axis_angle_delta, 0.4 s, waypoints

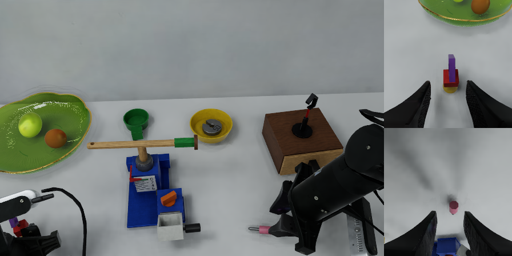R 263 -114 40, 11 39 -91, -97 25 -1, 33. L 250 317 49, 73 30 -61, 38 -93 -1, 42. Camera 8 25 540, 69 0 -72, -3 -100 -3

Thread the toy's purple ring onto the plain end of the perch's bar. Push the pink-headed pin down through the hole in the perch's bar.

right position: 0.0 1.6 -2.5; rotation: 0.59 0.39 0.71 0.7; gripper: 2.7
left position: 2.1 0.7 -1.3; rotation: 0.36 -0.58 0.73 0.7; gripper: 3.6
